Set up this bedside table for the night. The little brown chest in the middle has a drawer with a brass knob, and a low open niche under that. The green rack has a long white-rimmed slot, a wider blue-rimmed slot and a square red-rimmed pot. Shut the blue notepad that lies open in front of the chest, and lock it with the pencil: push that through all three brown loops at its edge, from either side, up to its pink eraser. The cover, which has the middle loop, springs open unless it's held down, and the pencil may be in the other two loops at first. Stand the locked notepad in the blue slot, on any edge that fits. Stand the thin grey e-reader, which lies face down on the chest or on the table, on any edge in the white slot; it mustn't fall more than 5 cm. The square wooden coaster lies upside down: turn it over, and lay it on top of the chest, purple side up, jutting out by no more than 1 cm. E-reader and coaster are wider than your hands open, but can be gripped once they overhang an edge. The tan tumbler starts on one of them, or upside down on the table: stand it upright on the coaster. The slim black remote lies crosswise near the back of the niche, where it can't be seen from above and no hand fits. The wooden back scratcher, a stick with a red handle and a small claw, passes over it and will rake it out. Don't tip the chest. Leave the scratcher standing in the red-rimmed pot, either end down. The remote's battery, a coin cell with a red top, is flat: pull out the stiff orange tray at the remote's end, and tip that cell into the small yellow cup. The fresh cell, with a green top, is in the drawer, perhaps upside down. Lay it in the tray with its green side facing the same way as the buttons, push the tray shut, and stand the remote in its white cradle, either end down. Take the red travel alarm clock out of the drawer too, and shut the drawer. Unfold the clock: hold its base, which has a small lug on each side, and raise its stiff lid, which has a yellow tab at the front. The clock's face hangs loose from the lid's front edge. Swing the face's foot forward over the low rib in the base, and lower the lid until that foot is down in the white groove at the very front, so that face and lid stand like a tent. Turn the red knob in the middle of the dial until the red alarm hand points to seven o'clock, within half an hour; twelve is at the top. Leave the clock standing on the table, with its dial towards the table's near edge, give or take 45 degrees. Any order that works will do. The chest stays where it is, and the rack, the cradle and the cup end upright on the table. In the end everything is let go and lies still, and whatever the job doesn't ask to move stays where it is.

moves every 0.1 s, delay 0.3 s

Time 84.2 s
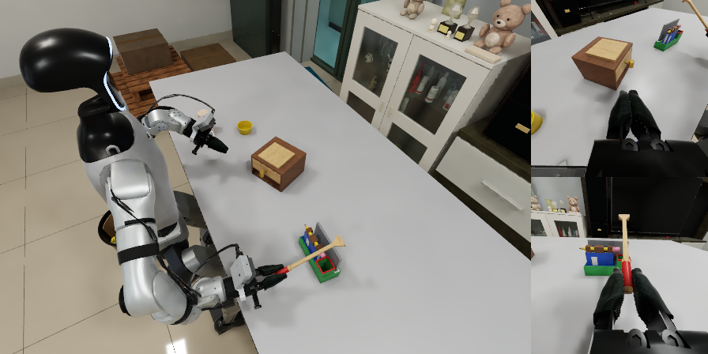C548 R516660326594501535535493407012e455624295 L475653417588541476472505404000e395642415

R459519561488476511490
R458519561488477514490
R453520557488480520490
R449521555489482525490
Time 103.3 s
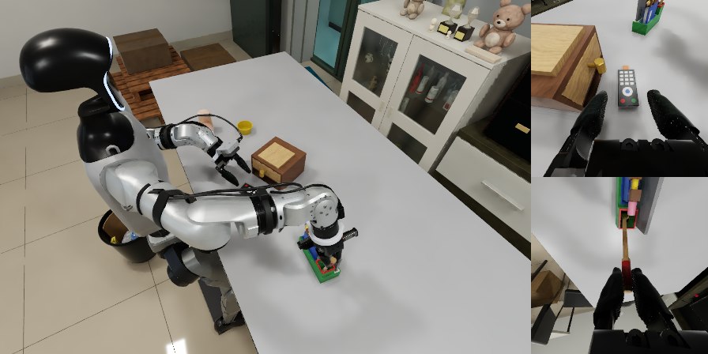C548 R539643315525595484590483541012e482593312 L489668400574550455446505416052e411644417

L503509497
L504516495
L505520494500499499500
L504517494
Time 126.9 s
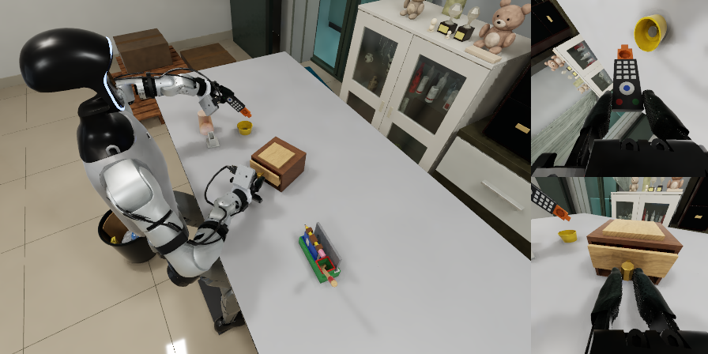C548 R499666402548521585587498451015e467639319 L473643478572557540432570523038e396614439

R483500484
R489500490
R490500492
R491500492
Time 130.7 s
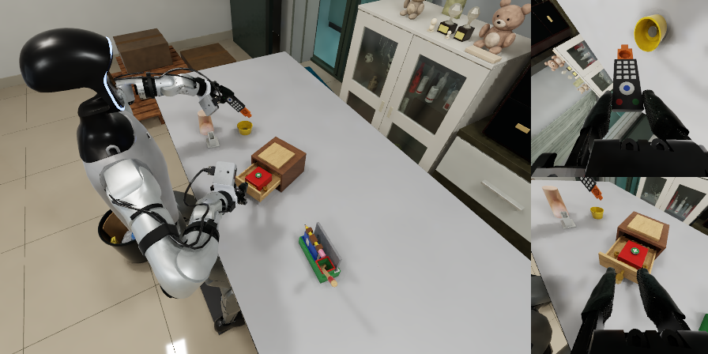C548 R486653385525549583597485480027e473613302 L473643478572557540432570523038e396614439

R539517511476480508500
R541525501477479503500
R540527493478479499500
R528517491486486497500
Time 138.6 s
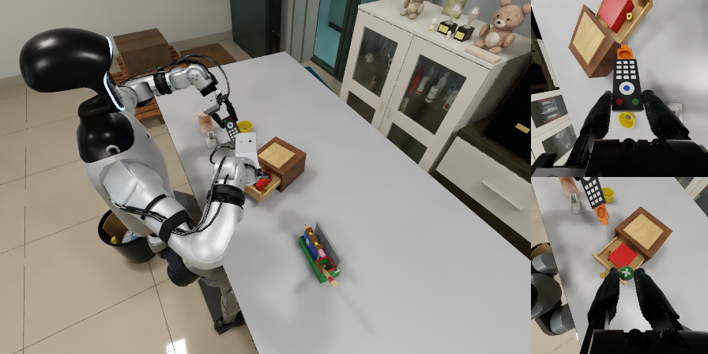C548 R493642382503571570599490506019e481608309 L478644435549582469413548489038e409615441

R502504498 L515508439468505514490e532511488
L517508440468505515490
R502499500 L518509438467506515490
R502499500 L512506461479503510490
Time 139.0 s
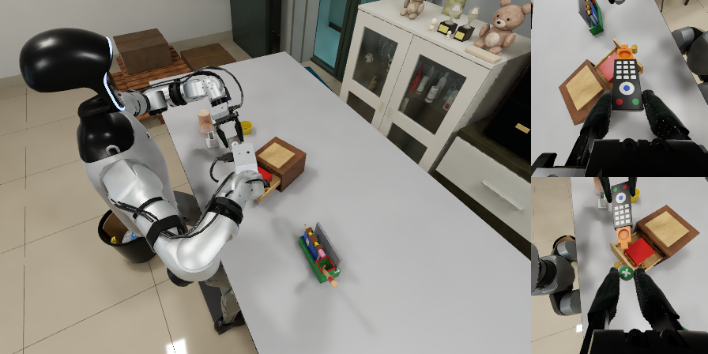C548 R489644377486569571597496523019e477606304 L483646412536568436407530480038e421621437

R502500499 L504503483491502505490
R502500499 L499500498
L499499496
R501498500 L499499496
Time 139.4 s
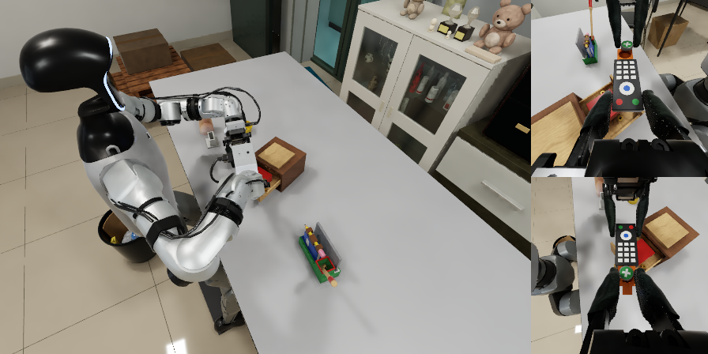C548 R489644377486569571597496524019e477607304 L489649394525548416403510477038e431626431

L499499496
L499499496
L499499497
L499499498
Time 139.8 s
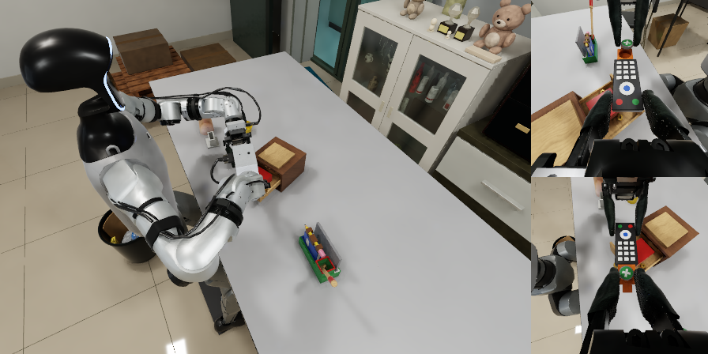C548 R489644377486569572597495523019e477607304 L489649394525548416403509477038e431626431

hold
hold
hold
hold
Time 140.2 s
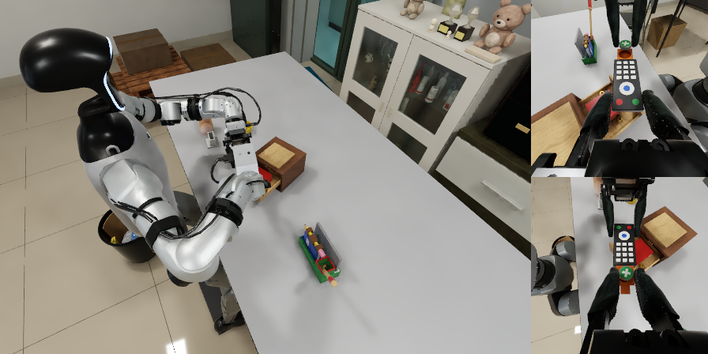C548 R489644377487568572597495523019e477607304 L489649394524548416403509478038e431626431

R501503501
R501505502
R500507502
R500508502
R500506502
R499504501
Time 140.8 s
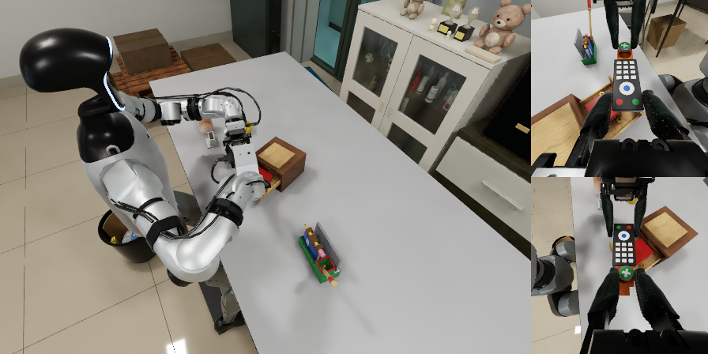C548 R489644377486568572597495523019e477607304 L489648394524548415403509478038e431626431

R499503501
R499502501
R499502501
R499501501
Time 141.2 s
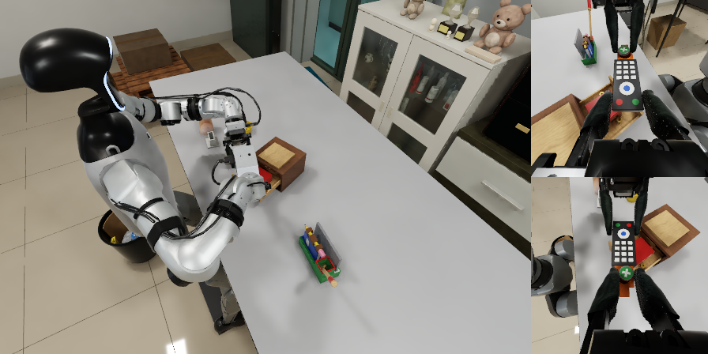C548 R489646378486569572597495523019e477608304 L489648394524548415403509478038e431626431

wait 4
R500501499
R500503498
R500504498
R500504498
R500502499
hold
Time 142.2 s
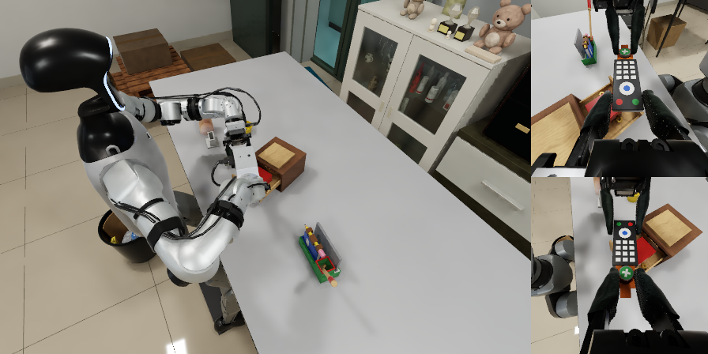C548 R489647378486568572597495523019e477608304 L489648394524548415403509478038e431626431

hold
hold
hold
hold
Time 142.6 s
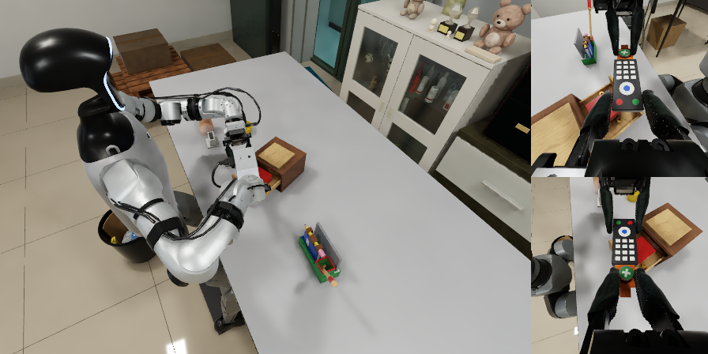C548 R489647378486568572597495523019e477608304 L489648394524548416403509478038e431626431

hold
hold
hold
R500501499499500500514
R500501499499500500507
R500501499500500500505
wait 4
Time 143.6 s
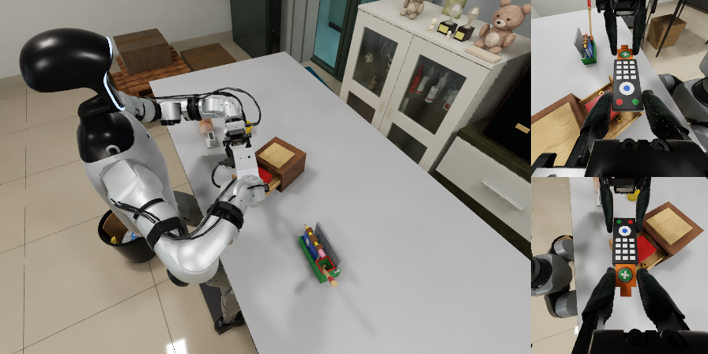C548 R489647377486568572597495523026e477608304 L489649394524548416403509478038e431626431

hold
hold
hold
hold
R502496492499500500494
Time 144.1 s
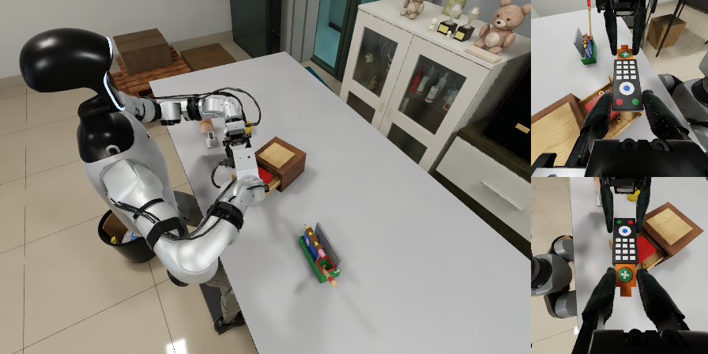C548 R489647377486568572597495523026e476608304 L489649394524548416403509478038e431626431

R503492484499500500494
R503492477500500500485
R502492477502499501488
R501493488504498500494
R501499497504498500490
R501505503504498500490
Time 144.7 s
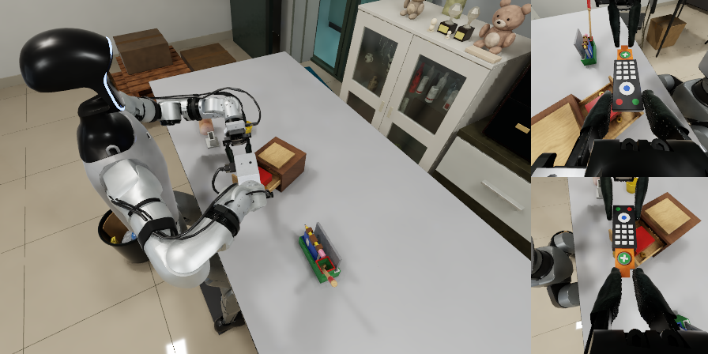C548 R491647370488571569597495522013e474604301 L489648393523548415403509478038e431626431

R500507507
R497504511
R496501513
R496500510
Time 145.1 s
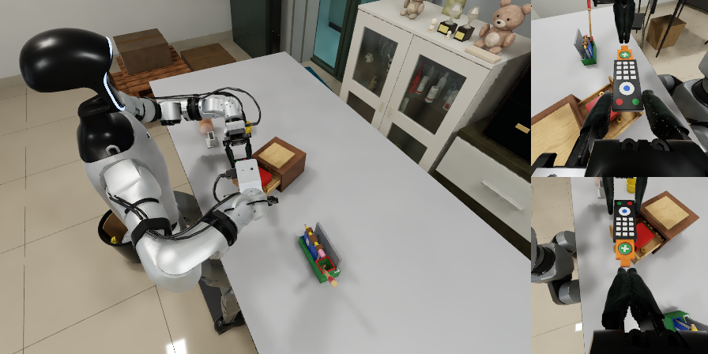C548 R491648368487569571597495523000e472603299 L489648394524548415403509478038e431626431

R495499510
R495498511
R495498513
R495498513
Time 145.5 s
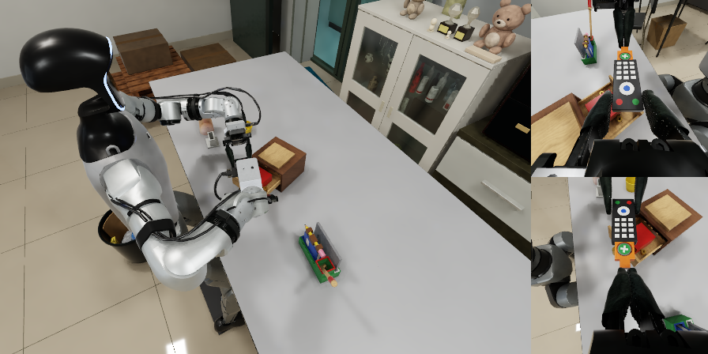C548 R491649370487570570597496522000e473606300 L489648394524548416403509478038e431626431

R495498512
R495498509
R496498506
R496497505
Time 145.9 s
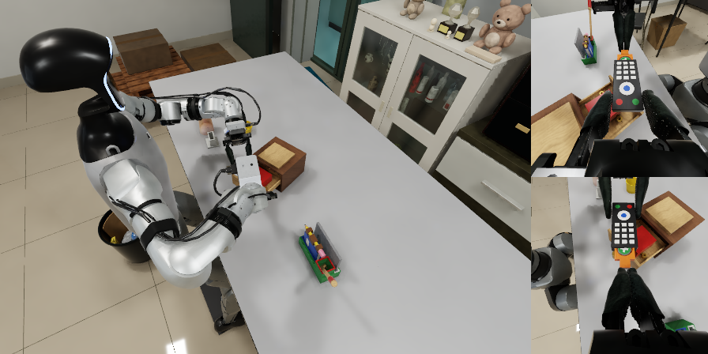C548 R491649373487570570597496522000e475607302 L489648394524548416403509478038e431626431

R496497505
R496497505
R496497505
R497497504
R498497503
R499497502
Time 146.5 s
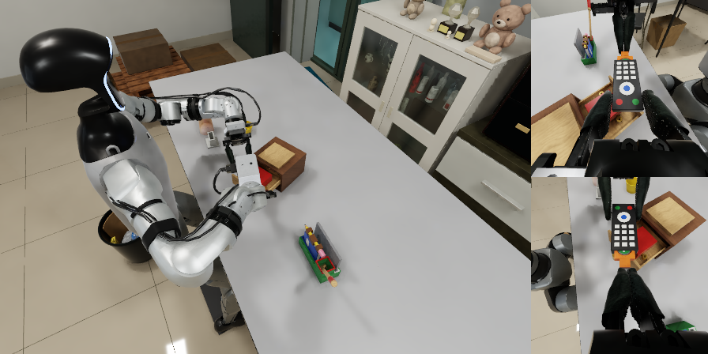C548 R490650374487570570597496522000e475608302 L489648394523548415403509478038e431626431

R499498502
hold
R499499503
R499500505
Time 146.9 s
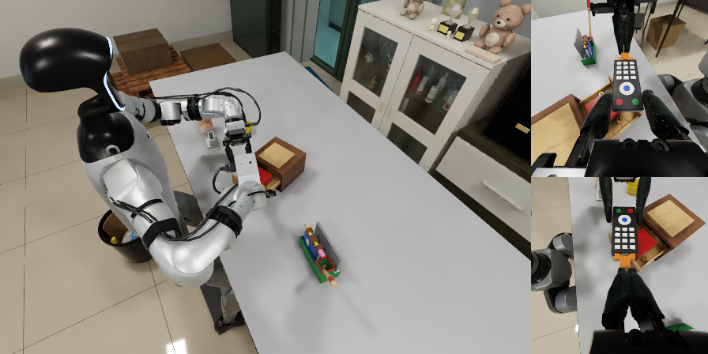C548 R490649374487569571597495523000e475608302 L489648393523548415403509478038e431626431

R499501506
R499502505
R499502505
R498501506
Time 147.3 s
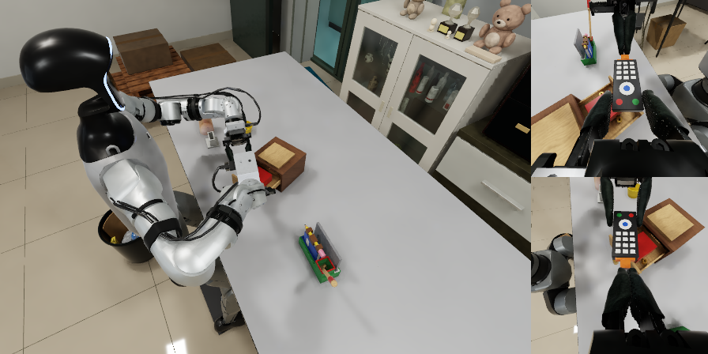C548 R490649376486569571597495524000e476608303 L489648394524548415403509478038e431626431

R500500500
R500500500 L500499498
R500499499 L500499497
R501500499 L500499498
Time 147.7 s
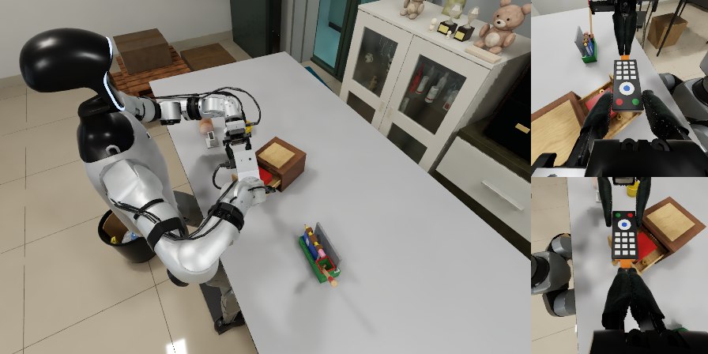C548 R490649377487570571597495523000e477609304 L489649395524549416403509477038e431626431

R501500498 L500499498
R501500497
R502499497
R502499497
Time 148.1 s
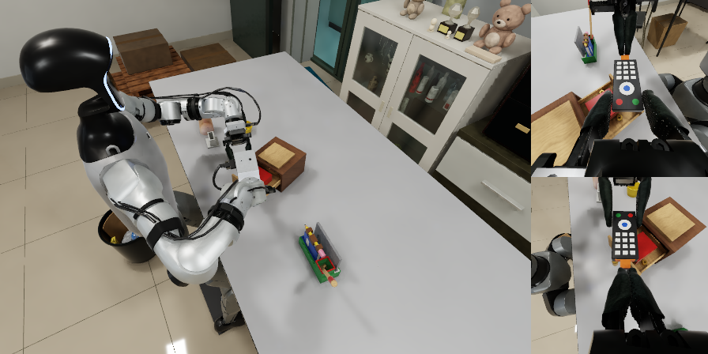C548 R490649377486569571597495523000e477609304 L489649394524549416403509478038e431626431

R502500496
R502500497
R502500498
R502501498
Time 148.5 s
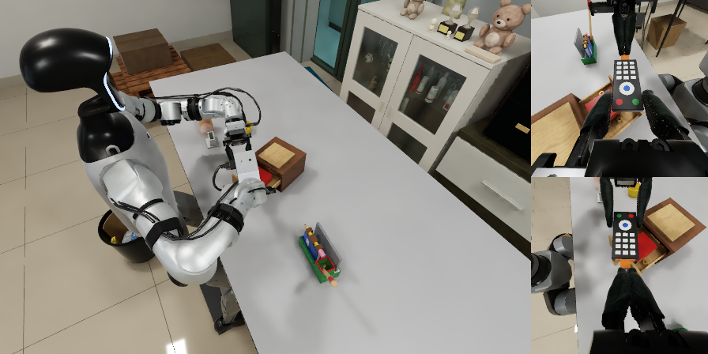C548 R490649376486569571597495524000e476608304 L489649394524548416403509478038e431626431

R502501498
R504489492500503500514 L487503511509506496490
R505477486500504500506 L474505520518513492490
R505484504506513500514 L467507528525518488490
R503498527512521501510 L467508530526519487490
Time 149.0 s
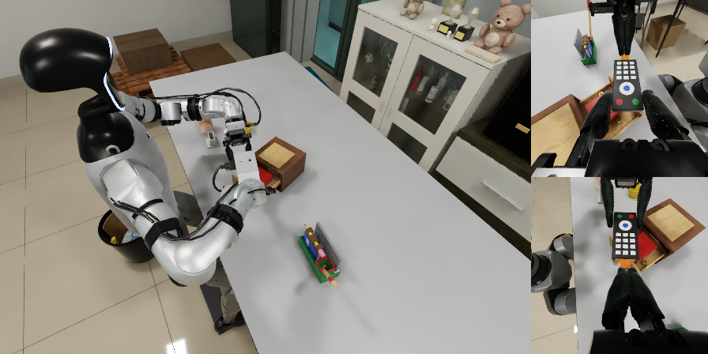C548 R490648376486569571597495524001e476608303 L489648394523548416403510479038e430625432

R504511537514528503525 L471507532525519485490e477479517
R507515532511531504518 L473506533525519484490e477476516
R507519525507532506529 L477504534524519483490
R506522521504531508521 L480503533523519483490
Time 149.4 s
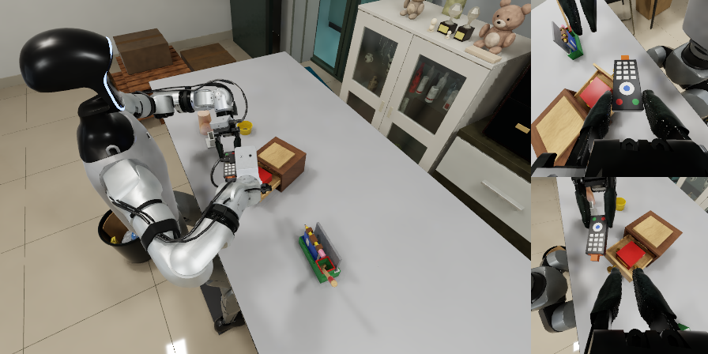C548 R492644381499561579600493507020e475609303 L478649403515566427403526503038e424621436

R503524516498531509526 L483502537524517482490
R501526512494530509516 L485500540525516481490
R500522506486528506509 L487498541525516480490e477481505
R501519500481527504500 L489497542525516480490e477482503
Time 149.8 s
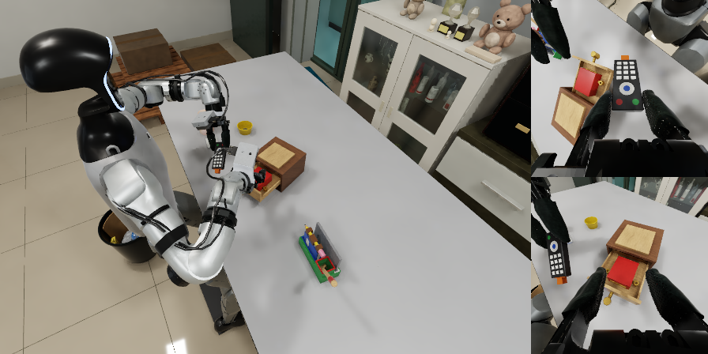C548 R495648392526551582595501469055e476623311 L470650414515582444414538534038e416614441

R499513497484516502500 L489498543525515481490
R497512495490506502500 L491498543525514482490
R498507495495500500500 L491497547527513482490
R497503499497498500500e497504503 L492496548528512482490
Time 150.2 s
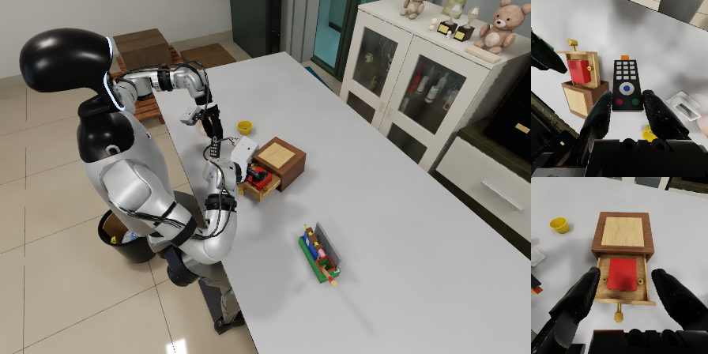C548 R497652397548561563579501438067e478632324 L466649426526590465434543562038e408609442

R497503499497498499500e497505503 L490496550530512485490
R498502499 L490495550532512486490
R499502499 L485498548534512492490
R498501500 L480501545535512497490
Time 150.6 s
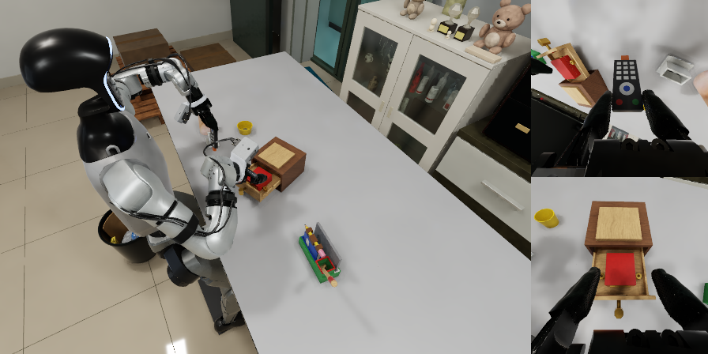C548 R497654395549565557576499436067e478633327 L463649438540590483456535583038e401609441

R498501501 L486497533526507500490e483493495
L493495522515502500490e490491498
L500494512506500499490
L498500507503499500490
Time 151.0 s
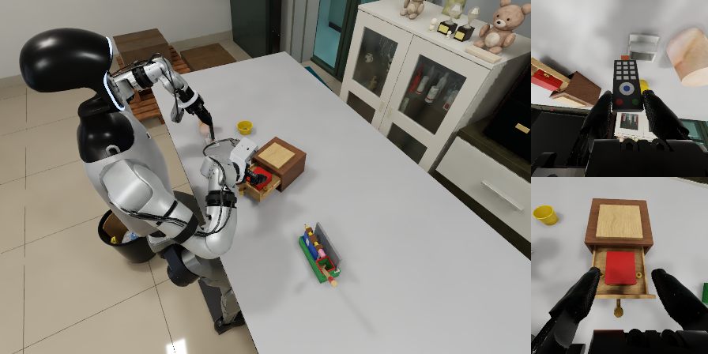C548 R496655395549566557577497436067e477633327 L457651450546589506473508596038e395612439

L497501507503498501490
L497500507503498500490
L498499506
L498499505
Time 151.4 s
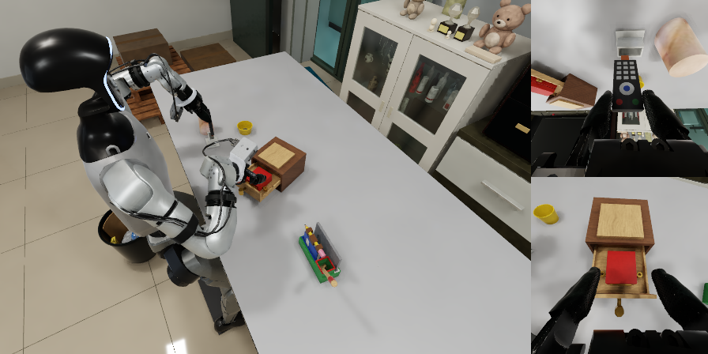C548 R496655395549566557577497437067e477633327 L457650452547588510475502597038e393610438

L500498502
hold
hold
hold
